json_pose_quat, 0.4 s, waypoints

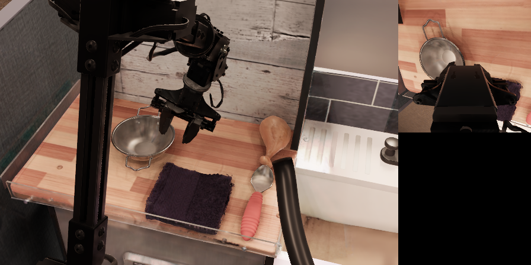R 332 30 54, -2 31 -95, 4 -95 -31, 26. Camera -211 -176 560, 71 23 -66, 30 -95 0
{"arm": {"position": [0.332, 0.030, 0.054], "rotation": [0.157, -0.987, -0.023, 0.007], "gripper": 0.026}}

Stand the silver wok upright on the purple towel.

{"arm": {"position": [0.329, 0.040, 0.028], "rotation": [0.155, -0.988, -0.023, 0.007], "gripper": 0.022}}
